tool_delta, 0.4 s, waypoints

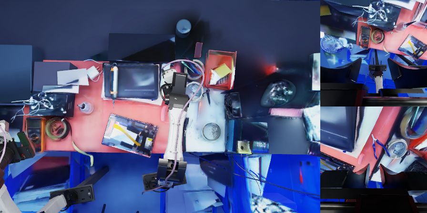R 71 1157 119, -6 96 28, 94 -4 33, 32. L -523 967 -84, -9 88 46, 98 0 20, 87. Camera 1273, 0 100 7, 100 0 0

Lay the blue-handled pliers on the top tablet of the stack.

R498500550508501491499 L500500500
